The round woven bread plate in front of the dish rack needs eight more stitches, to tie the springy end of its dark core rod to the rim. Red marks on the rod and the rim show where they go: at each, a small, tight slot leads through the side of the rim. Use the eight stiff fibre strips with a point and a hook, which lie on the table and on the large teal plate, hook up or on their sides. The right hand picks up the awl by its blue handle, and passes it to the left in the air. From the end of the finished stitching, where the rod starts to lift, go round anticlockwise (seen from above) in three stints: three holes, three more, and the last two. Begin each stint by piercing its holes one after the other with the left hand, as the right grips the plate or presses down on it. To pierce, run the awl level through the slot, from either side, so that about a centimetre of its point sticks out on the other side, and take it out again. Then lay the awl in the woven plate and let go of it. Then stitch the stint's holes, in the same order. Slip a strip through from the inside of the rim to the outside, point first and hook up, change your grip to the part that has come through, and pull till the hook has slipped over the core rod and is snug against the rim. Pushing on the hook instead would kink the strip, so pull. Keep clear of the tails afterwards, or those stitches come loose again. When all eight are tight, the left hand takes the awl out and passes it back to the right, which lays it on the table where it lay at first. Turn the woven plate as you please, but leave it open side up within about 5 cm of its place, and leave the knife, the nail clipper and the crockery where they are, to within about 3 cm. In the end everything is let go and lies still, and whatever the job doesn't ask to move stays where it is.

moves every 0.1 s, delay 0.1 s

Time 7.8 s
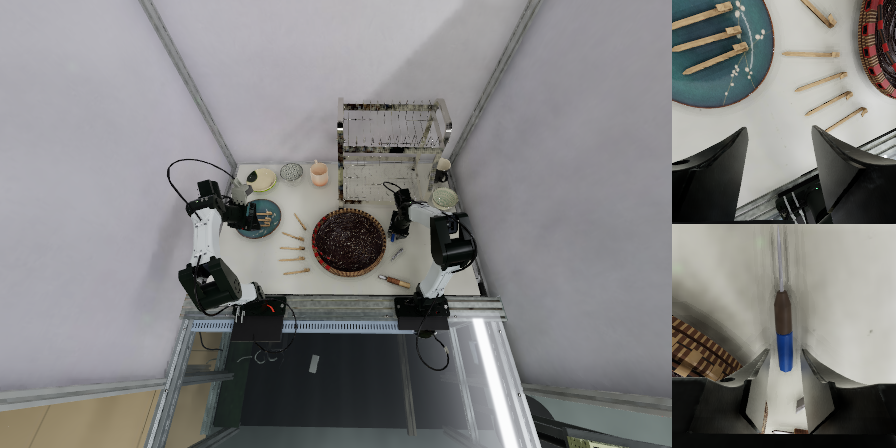C560 R558744372497597524594511467030 L416701368538581545590478463061

R498503493
R498503493
R498502494
R499502495
R500502498
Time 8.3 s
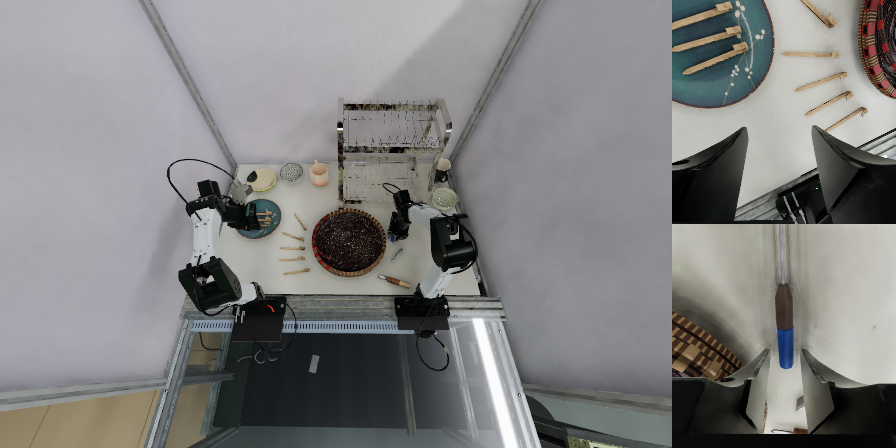C560 R557744370497597525594511468030 L416701368538581545590478463061

R500502499
R500502499
R501502499
R501502499
R501502499
R501502499
R500502499
hold
R501502499
R500501499
R500500499
R500500499499500500471
R500500499499500500471
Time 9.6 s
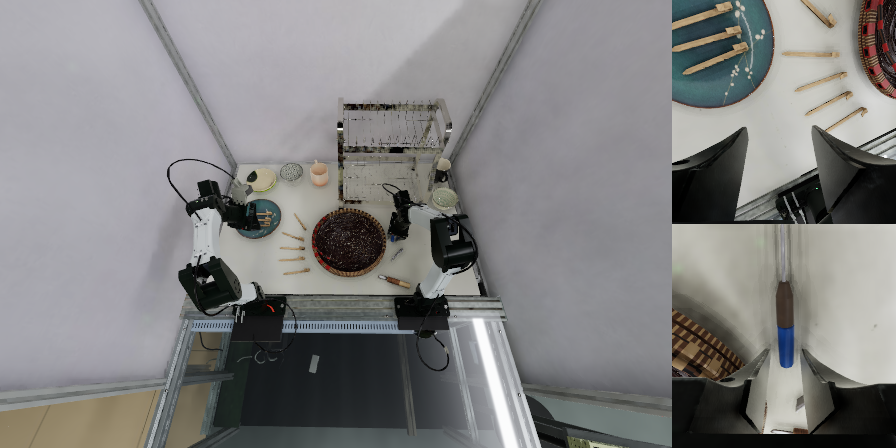C560 R557744370497597525594511468024 L416701368538581545590478463061

R500500500500500500482
R500499500500500500487
R500499500500500500487
R500499500500500500487
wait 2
R498485500
R497471499
R495459499500499499490
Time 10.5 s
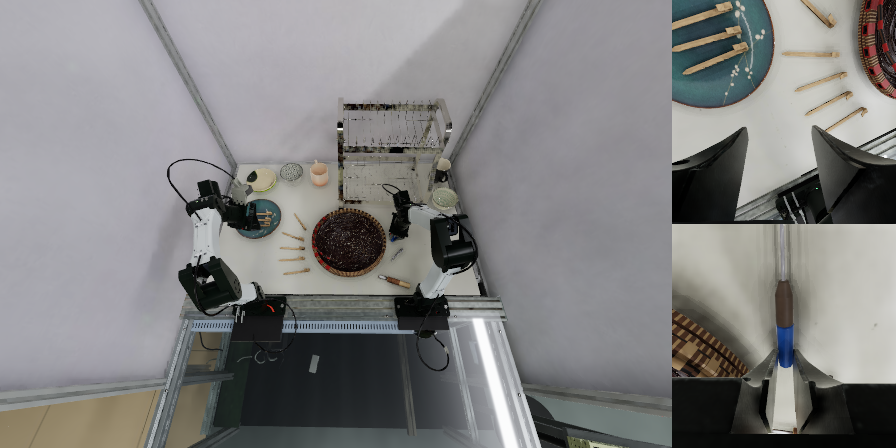C560 R557744369498597522594510469014 L416701368538581545590478463061

R493449503503498499490
R491452505507494498490
R491461502508491496490
R492471499508487494490
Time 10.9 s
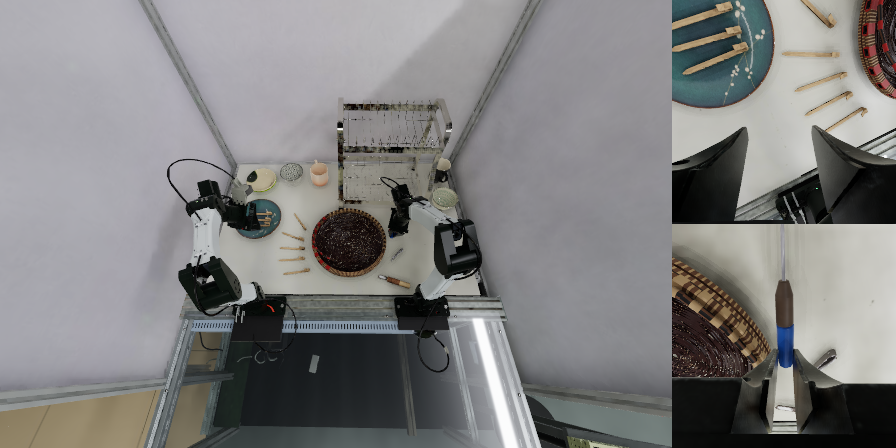C560 R553732369497596526596510473014 L416701368538581545590478463061

R492475500510484493490
R492478503512481492490
R491479504514479491490
R491484503515477491490
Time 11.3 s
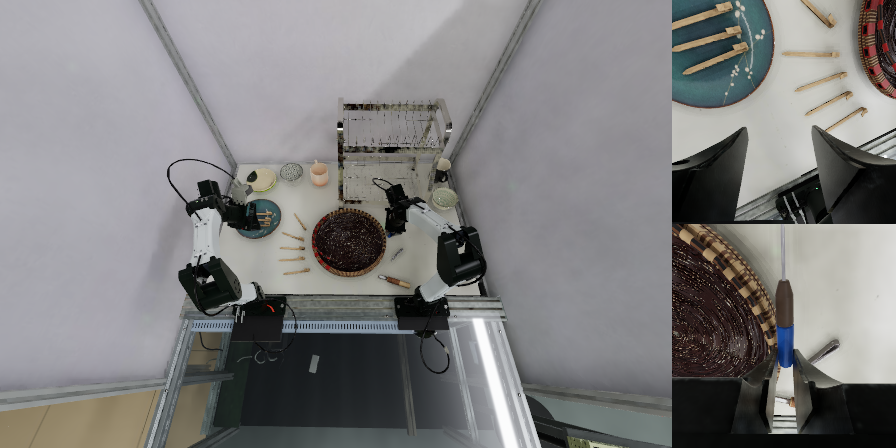C560 R549728367497595531599507488014 L416701368538581545590478463061

R491488504516476490490
R491488507518476491490
R489486510519476491490
R488485512520476491490
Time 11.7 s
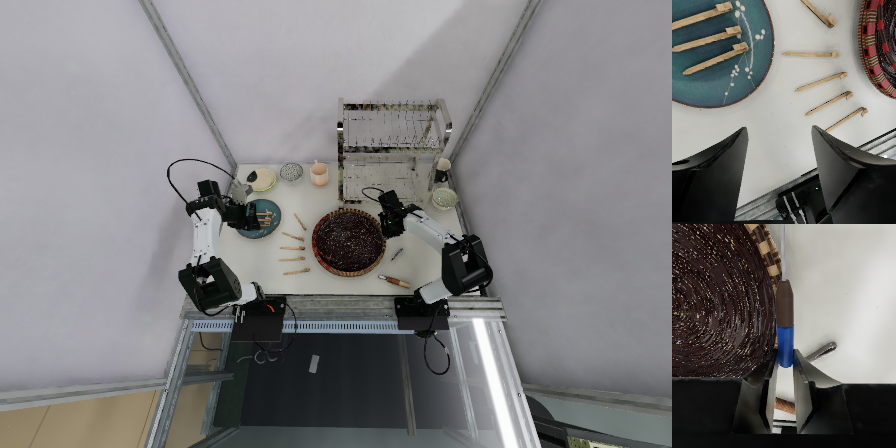C560 R546726364496592539599499512014 L416701368538581545590478463061

R487484513520476491490
R486484513520476492490
R486484513520476492490
R485483513520476492490
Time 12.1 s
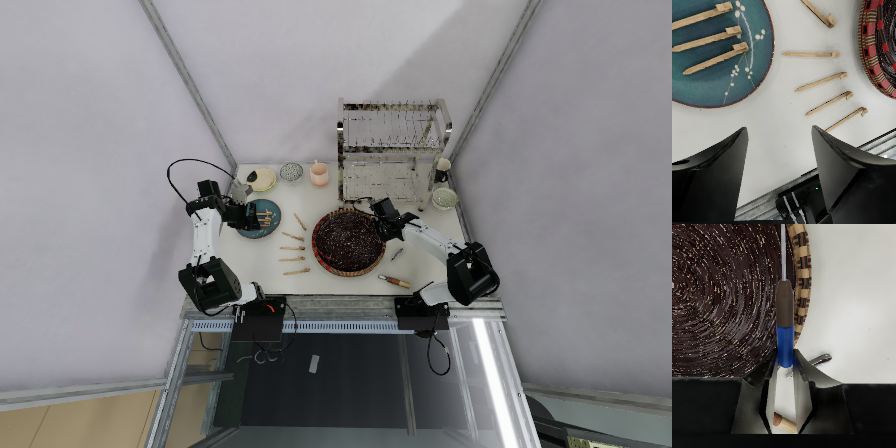C560 R541725363492586550592487537014 L416701368538581545590478463061

R485482513521476492490
R484481513521476493490
R483481513521476493490
R482480513521476493490
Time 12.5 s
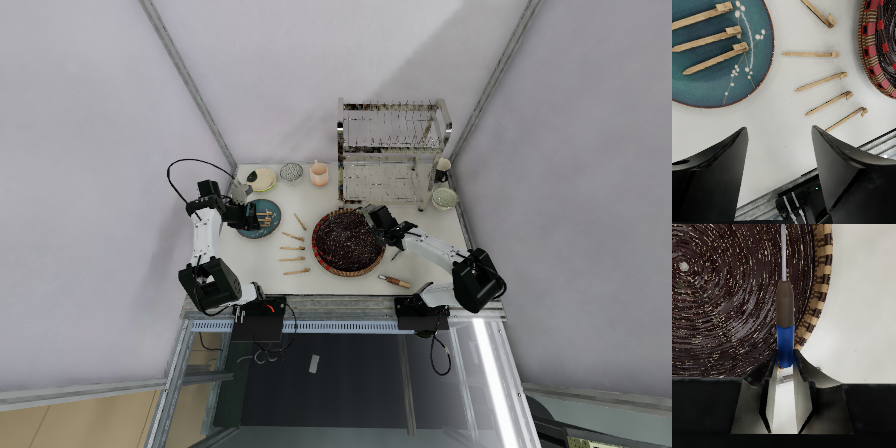C560 R537724362485581557579474556014 L416701368538581545590478463061

R481480513521475493490
R481480512521475494490
R481479512521475494490
R481479512520477495490 L515501499498504498500
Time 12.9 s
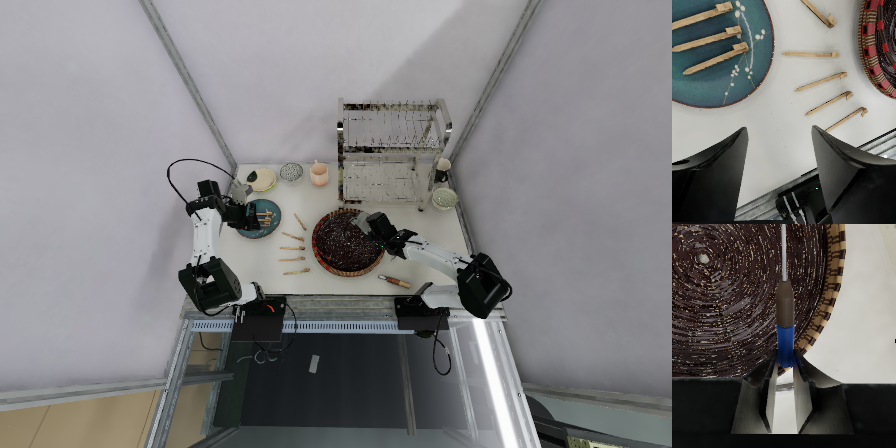C560 R533723362477575562561461569014 L416701368538581545590478463061

R480479512518479496490 L531501499495507497500
R481480511517481497490 L540501498493509496500
R481480510516482498490 L545502497491509495495
R480480508515481498490 L543504496489507494495
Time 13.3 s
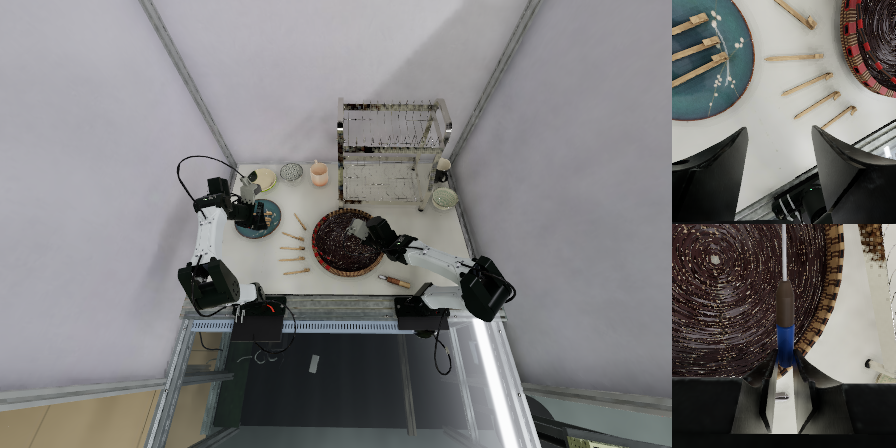C560 R530722362471570565544449574014 L426700368544581539585475454060

R480480507515481499490 L542505494488506494500
R479480507515481499490 L543505494487507494500
R479481506515481499490 L545504494487507494500
R479480506514481499490 L543503494488507495500
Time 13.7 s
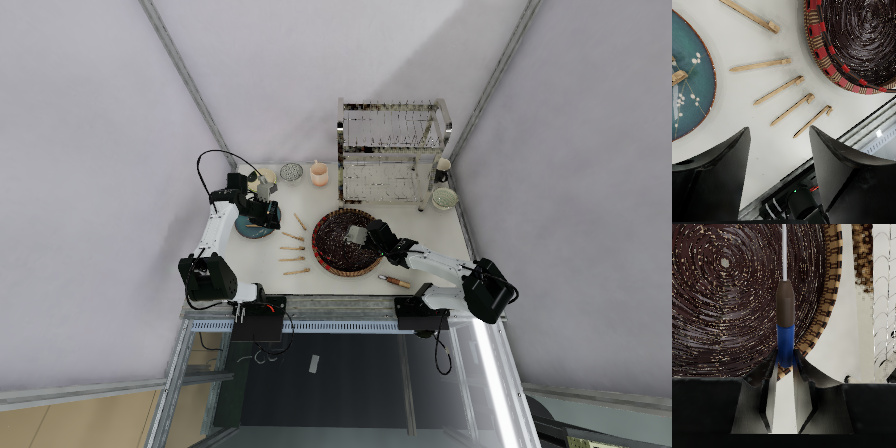C560 R527721362465567565528441576014 L439701367550582527580468449056

R478480506514481500490 L545503493487507494495
R478480505515480500490 L546502492487508494495
R479480505515481500490 L545502493487508493500
R478480504515480500490 L547502492487508493500
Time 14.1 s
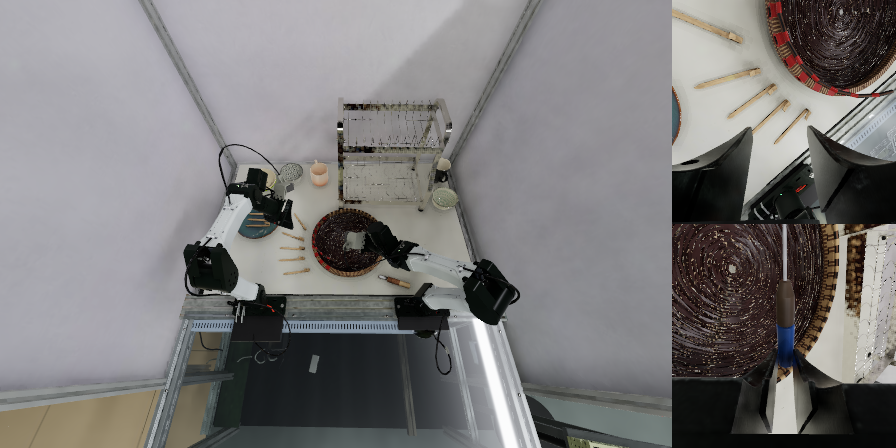C560 R524720361458565564515435575014 L451702367554583517575463445052

R477478504515480500490 L547502491487508493500
R477478504514480500490 L546501491487508493500
R477478503515480500490 L547500491487509492495
R478479503515480499490 L547501491486509492495
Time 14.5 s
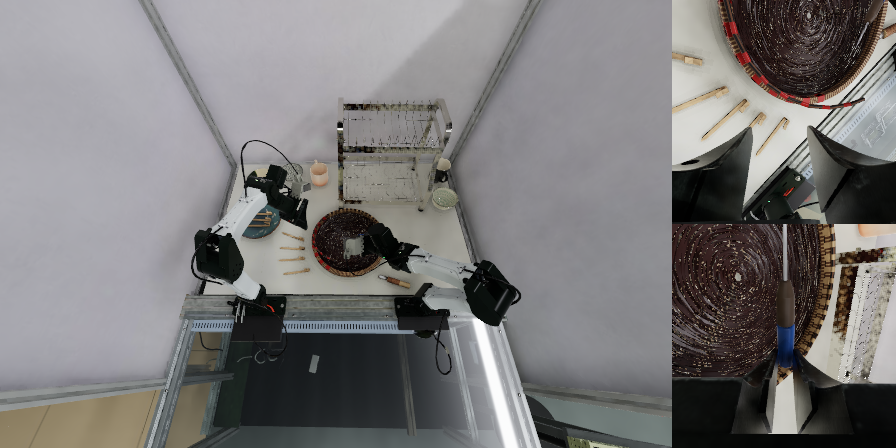C560 R521719361450562561497429570014 L466702366558581504567455441051

R479480502514480500490 L546501491486509493500
R478479502514480500490 L547501490486509493500
R478479502514480500490 L546500489486509493500
R480479502514481500490 L543499488486509494500
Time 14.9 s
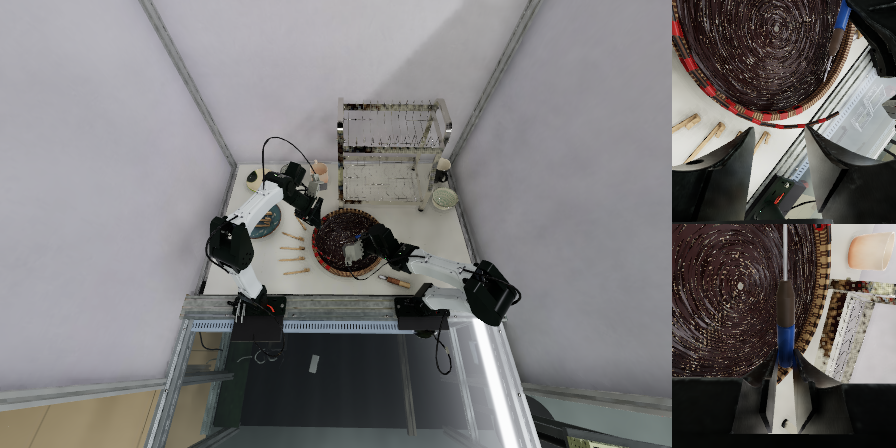C560 R517718360443560556482425563014 L481703366562578491558447439047

R483481503512485501490 L531499489488507495500
R485482503511487502490 L525500489488506496495
R486482504510488502490 L520500488489505496495
R487483504510489503490 L521500489489505496500
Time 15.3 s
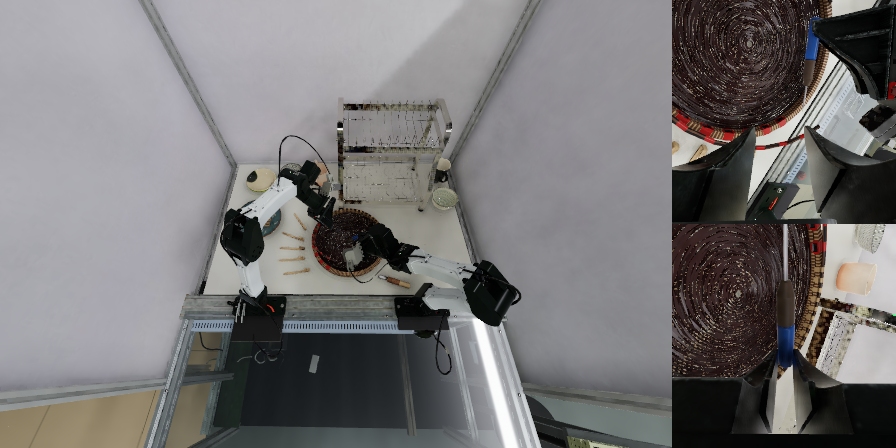C560 R514717359439559552472422556014 L490703365564575483552442438043

R487483504509490503490 L518501490490504497500
R488483504508492503490 L517501488490504497500
R489484505508493503490 L514500489491504498500
R490484505507494504490 L512500490491503498500
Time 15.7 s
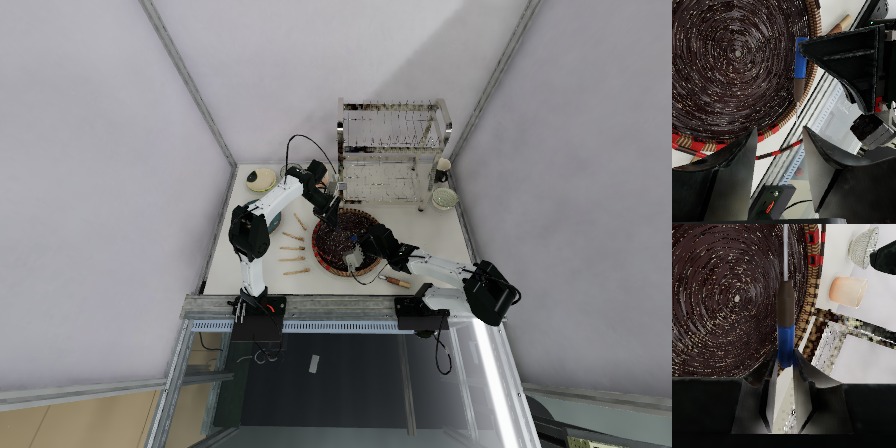C560 R513717359437559550467421551014 L495703365564574478549439438043

R490484506507494504490 L511500490491503498500
R490484506507494504490 L511501489491503498500
R490484506506494504490 L509501489491503498500
R491485506506495504490 L507501490492502498500
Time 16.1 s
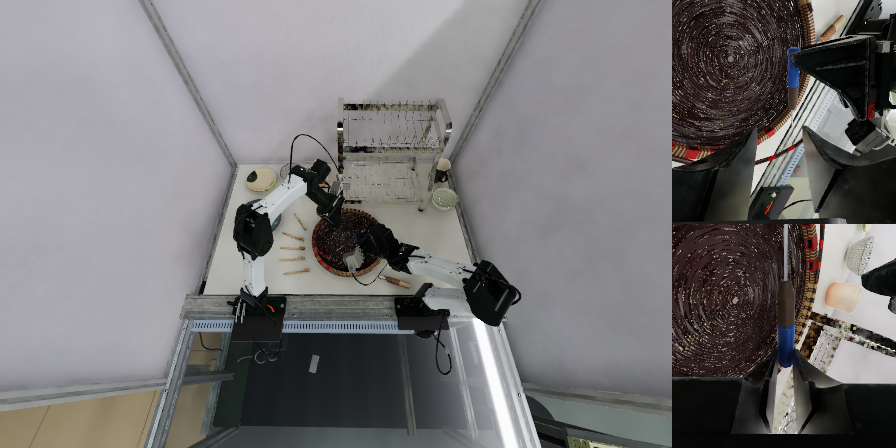C560 R512716358435559549464420549014 L497703365564573476548437439043

R492485506505497504490 L504501491493502499500
R492485507505497505490 L503501491493501499500
R493486507505498505490 L502501491493501499500
R493486506504498504490 L502502491493501499500
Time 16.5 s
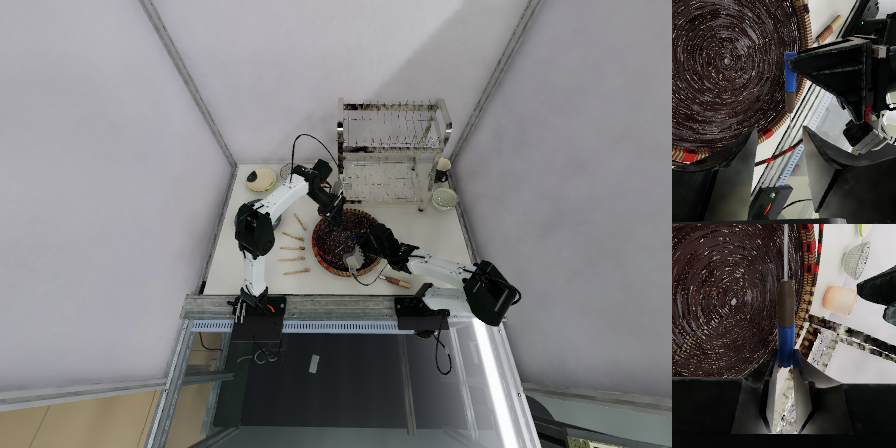C560 R512716358434558548464419547014 L498702365565572475547436439043

R494489505503499503490 L502502492494501499500
R496492503502499502490 L501501494496501500500
R497494503 L501500496
R498494502
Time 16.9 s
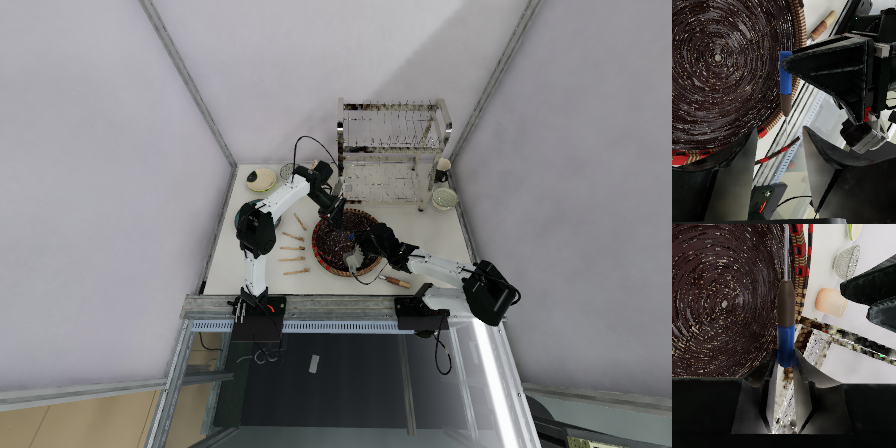C560 R510714359432555548465417544014 L498703362564570470546433442043

R499495502
R499496501
hold
hold
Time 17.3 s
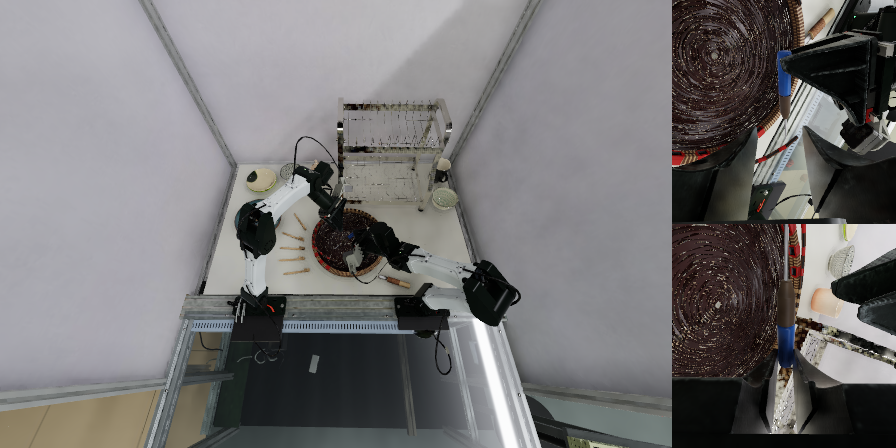C560 R510712360431554549466417543014 L499703362564570469546432443043

hold
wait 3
L505506496
L510511491
L513516487
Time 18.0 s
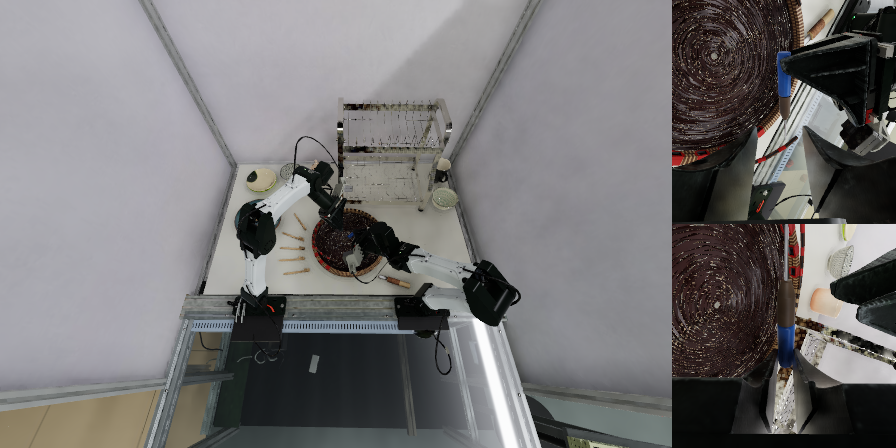C560 R510712360431554549466417543014 L499703362565570470546432443043

L512518486
L509512491
L507506496504499498500
L505504497504498498500
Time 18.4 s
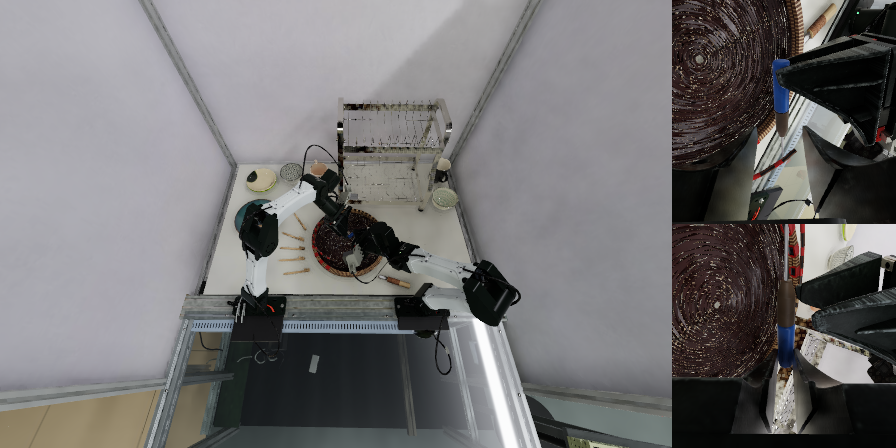C560 R510712360431554549466417543014 L504709357563570467546431444043

L502502497504499499500
L501500496504499499500
L502499496505499499500
L500499497504499499500
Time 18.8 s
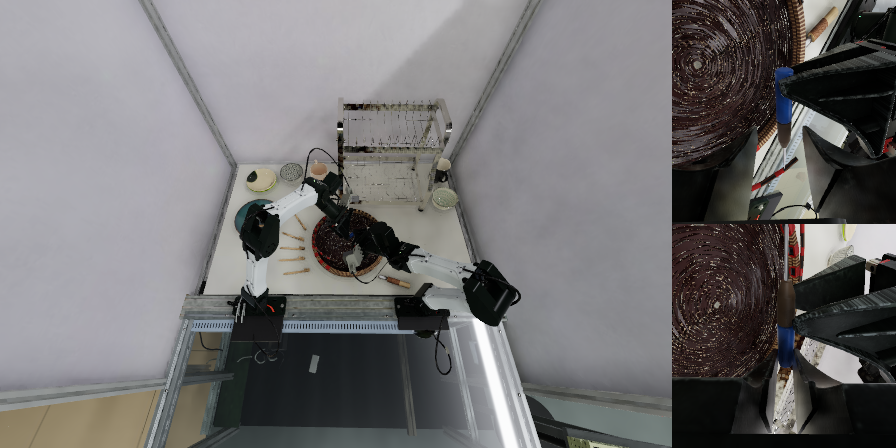C560 R510712360431554549466416543014 L505711356564570467547431445043

L500500496504499499500
L501501496505499499500
L500501496504499499500
L499498497505500499500
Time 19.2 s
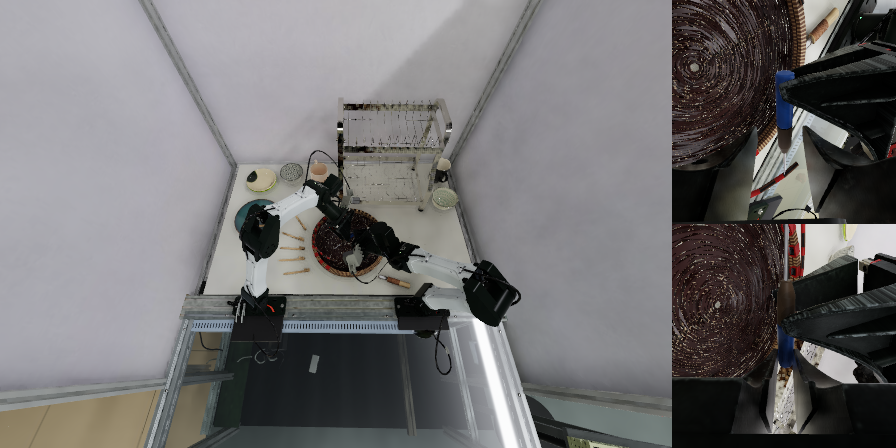C560 R510713360431554549465417543014 L506713355564569467547431445043

L498496500505500499500
L497495501505499499500
L497495500504499499500
L497495500504499500500
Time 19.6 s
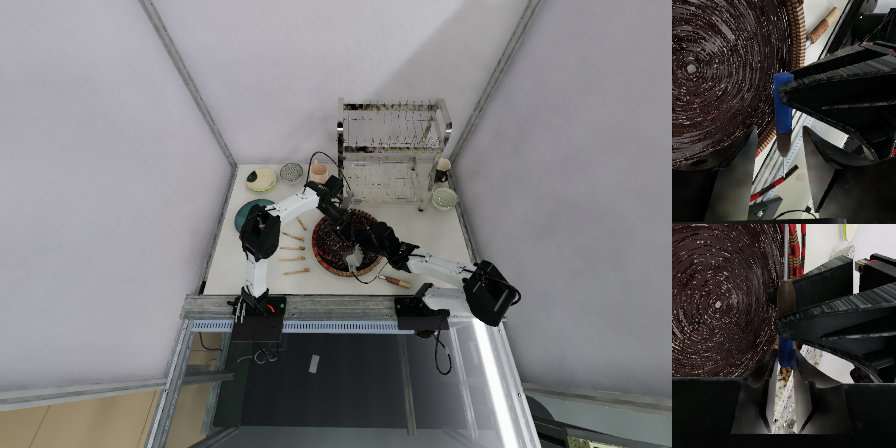C560 R510713360431554549465417543014 L506713354564569467546431445043

L497495500504499500500
L498498501503500500500
L498501501
L499504501
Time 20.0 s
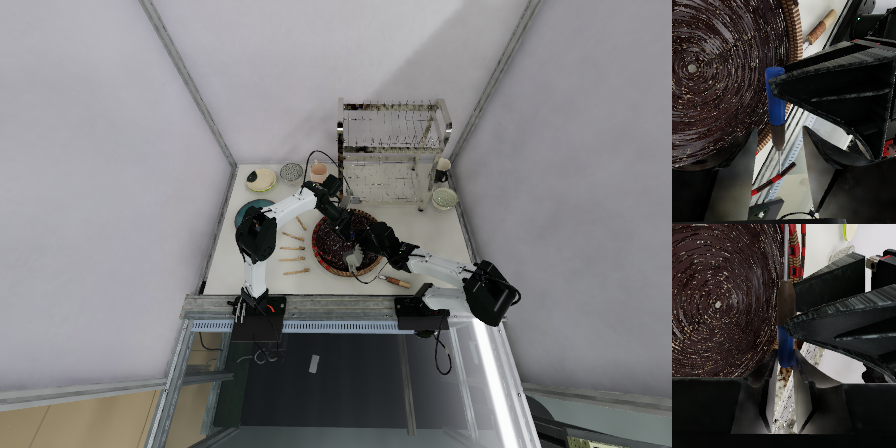C560 R510713360431554549465417543014 L506711354565569470546432442043

L499504500
L499504500
L499504500
L500503500
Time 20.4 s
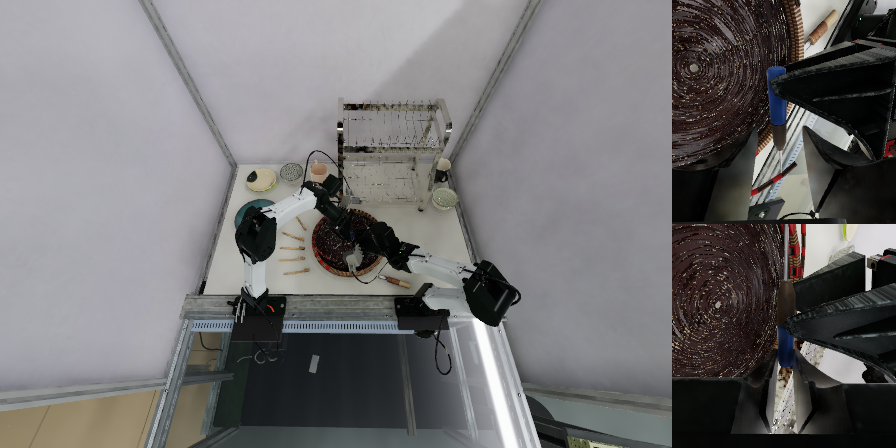C560 R510713360431554549465417543014 L505712355565570470546433442043

L500503500
L500503500
L500503500
L500503500
L500503499
L500503500
L500502500
L500502500
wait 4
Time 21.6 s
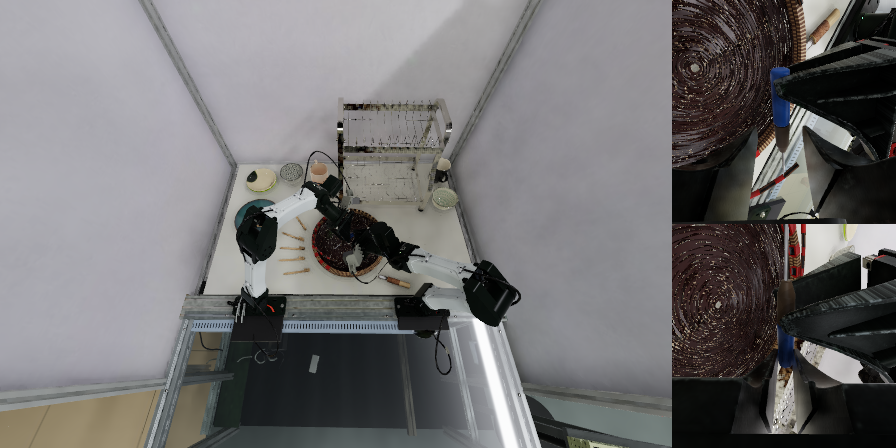C560 R510713360431554549465417543014 L505712355565570470546433442043

L500499500500500500460
L500499499500500500460
L500499500500500500471
L499500500501499501488
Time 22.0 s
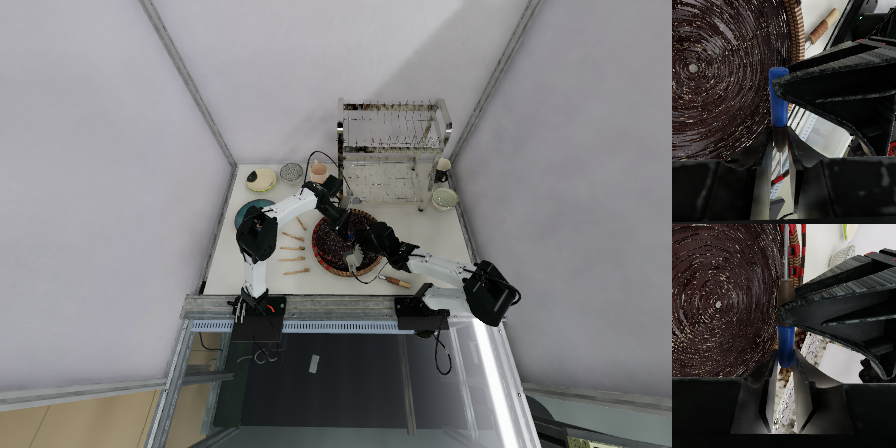C560 R510713360431554549465417543014 L505712354565570469546432443013

L499500501501499500488
L499500500501499500488
hold
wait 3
L499498501
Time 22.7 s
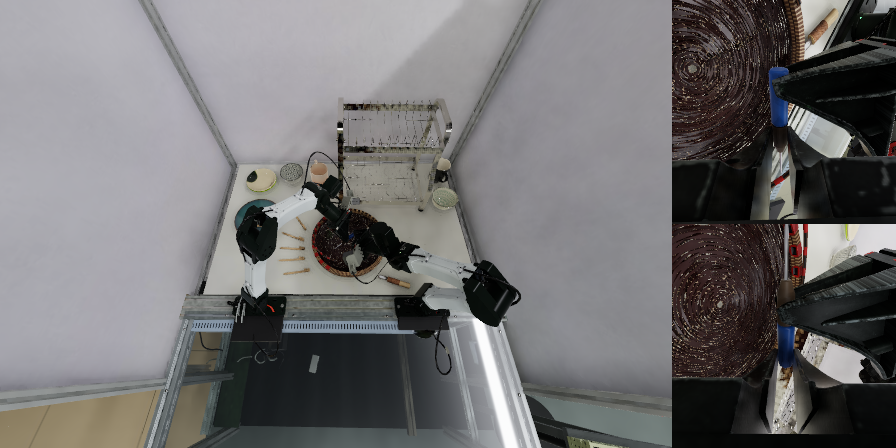C560 R510713360432555549465417544014 L506713354565569469545432443013

R499498501 L499498501
R499498501 L499498501
R499499501 L499498501
R499498501 L499498501
hold
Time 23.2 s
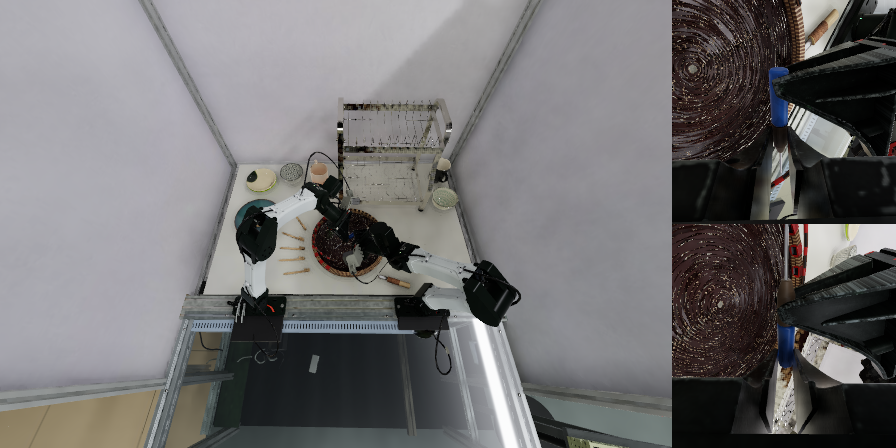C560 R510713360432554549465417544014 L506712354565570470546432443013

hold
hold
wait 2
R500500501500500500540
R500500501500500500540
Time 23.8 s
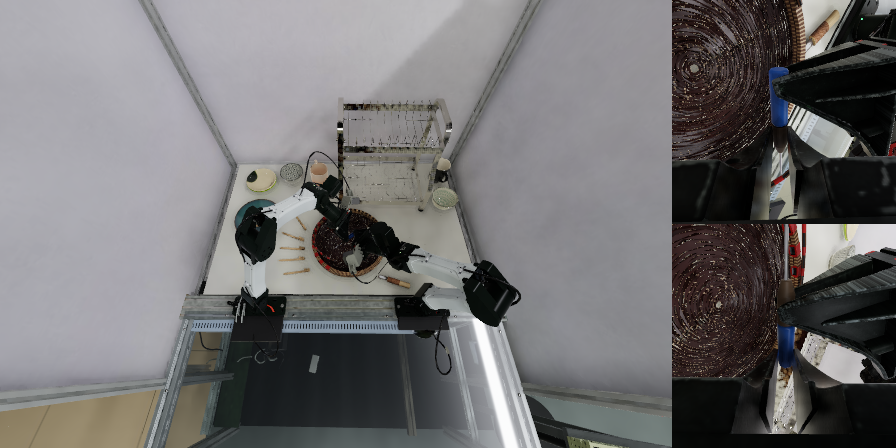C560 R510713360431554549465417543017 L505712354565570471546433442013

R500500500500500500538
R500501500500500500507 L502498498
L502497497
L502497498
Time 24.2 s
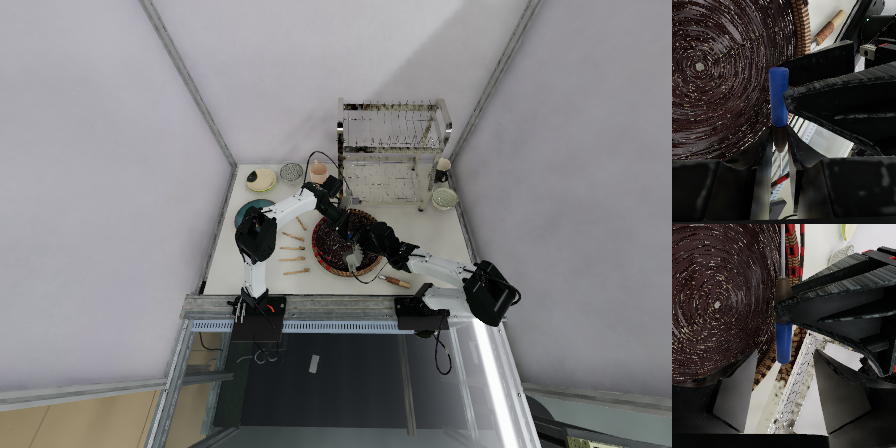C560 R510712360431553549466416543056 L505713355564572472548434442013

L502497498
R501502499 L502497498
R501502499 L502497498
R501502499 L502497498
R509494490 L502498498
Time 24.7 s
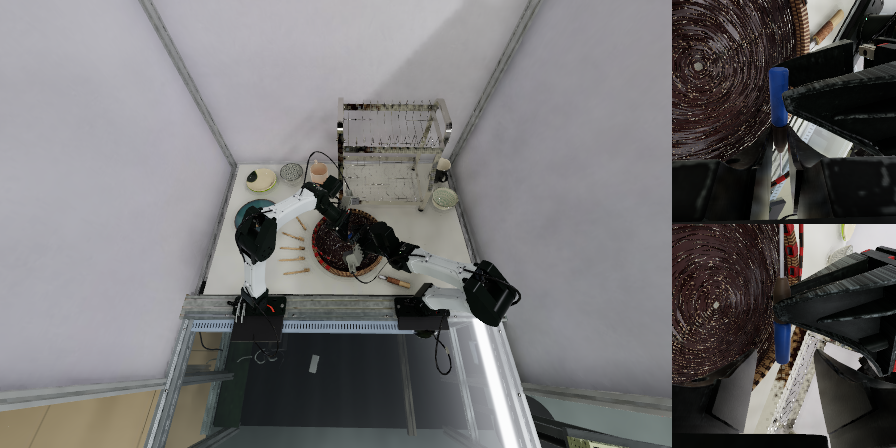C560 R510712360431553549466416543056 L505713354564571471547434442013

R516486481499501500500 L502499499
R524480472495507501500
R530483467491514501500
R531497468485519500500
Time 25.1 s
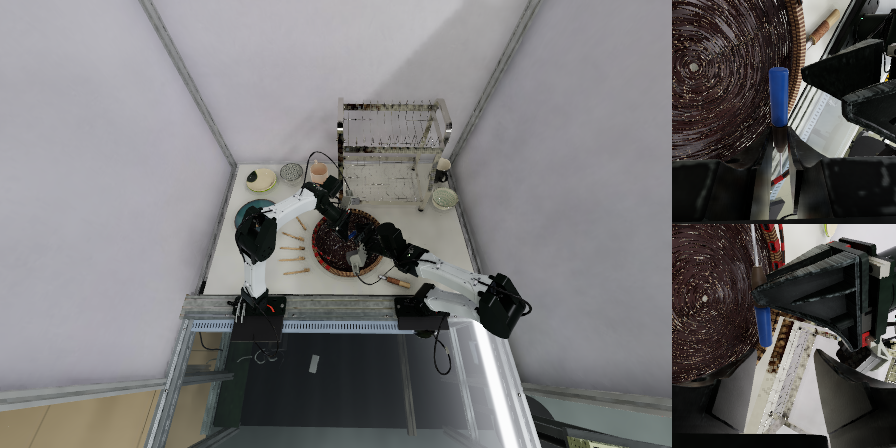C560 R514702355430547554474413541056 L505712354565570470546433442013

R532506474482523499500
R534510485481527500500 L493500505503505501490
R534512491481528500500 L485500509506510501490
R534514495482529501500 L480500512509514501490
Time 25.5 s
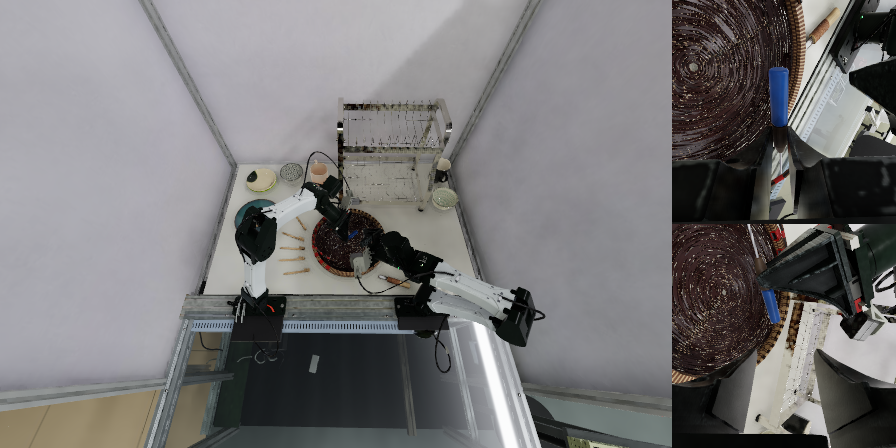C560 R520700348438551560487418556056 L504712354564570469544433440013

R533513497483529502500 L477503516510516501490
R531512497485528503500 L475510516510518502490
R530511497485528504500 L476514515510519504490
R529510497486527504500 L479515514511521504490
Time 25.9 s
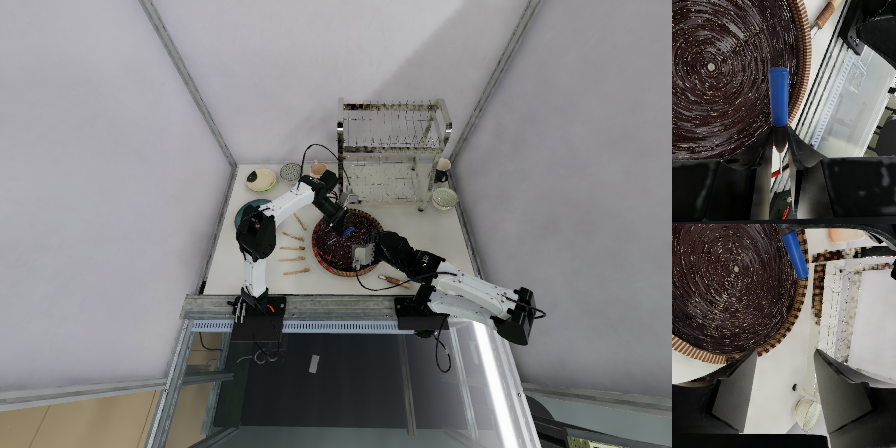C560 R528702348452557566508427568056 L500710358561572467531439427013

R529510497486527504500 L480515515512521505490
R529510498485527504500 L480516517514522505490
R530511498485527503500 L480518517514522506490
R530511498485528503500 L480519518514522506490
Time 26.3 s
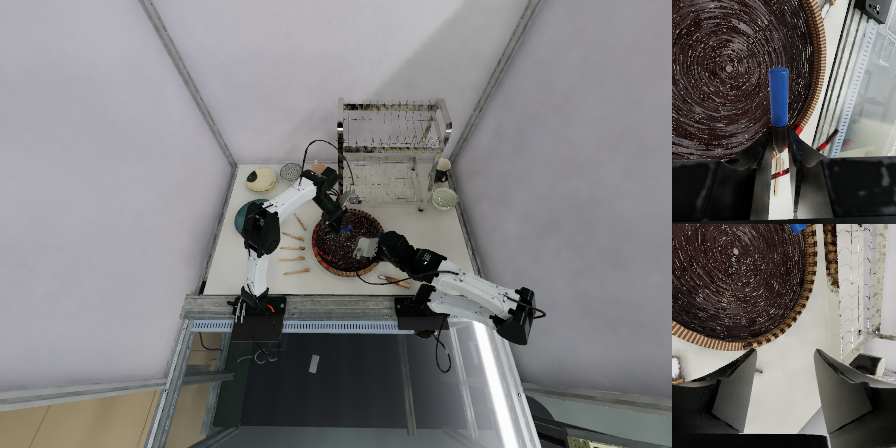C560 R534704348463563569529437572056 L497711362556575465514449415013

R530511497485527503500 L480519518514522506490
R528512496486527503500 L481519519514522506490
R527511496486527503500 L481519519515523507490
R524511495486527503500 L482519520515523507490
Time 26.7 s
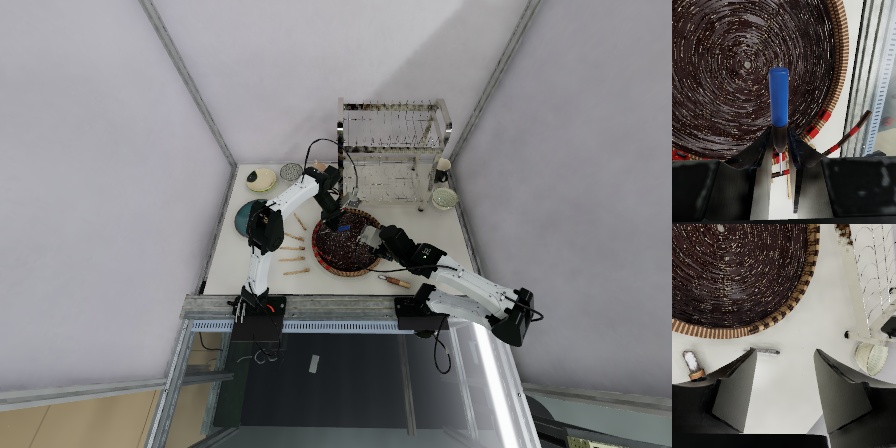C560 R540706348475568568548448570056 L496713366550579465498460408013

R523511495485527503500 L482519520515523507490
R521511495486527503500 L483519519514524507490
R520511494486526503500 L483519519514524507490
R517511493486526504500 L484519518515524507490
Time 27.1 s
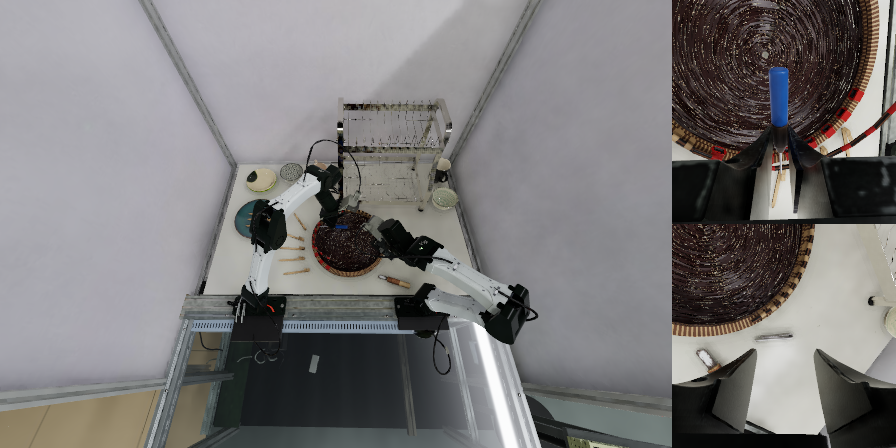C560 R545708348488576563570461560056 L493716371542585467475476406013

R516510493486526504500 L484519518515524507490
R513511492485526504500 L485519518515524507490
R511511491485525504500 L485520519515524507490
R508512490484525505500 L486521519515524507490
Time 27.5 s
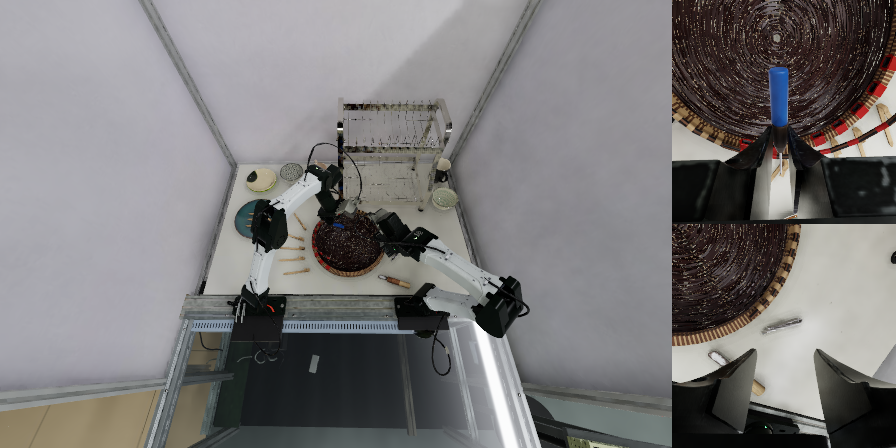C560 R548711349499583556585471544056 L491718375536589472455490411013

R506512489484525505500 L486522520515524507490
R504512488484525505500 L487520515511518507490
R502512487484525505500 L488517510507512506490
R501512487484525505500 L490514507504506506490
